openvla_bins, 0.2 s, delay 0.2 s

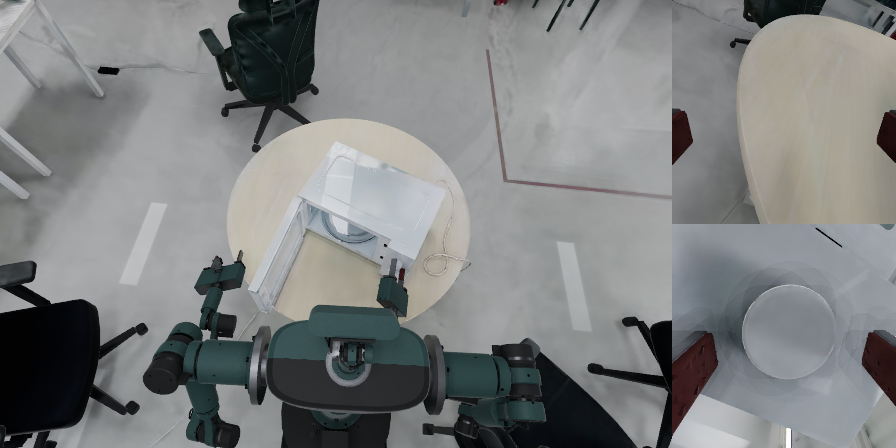R 205 143 1256, 21 -86 47, -47 -51 -72, 65. L -380 117 1347, 3 -62 78, 95 -22 -21, 86. Camera 1358, 2 -47 -88

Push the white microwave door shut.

128 129 125 128 127 127 197 128 128 128 128 128 128 255
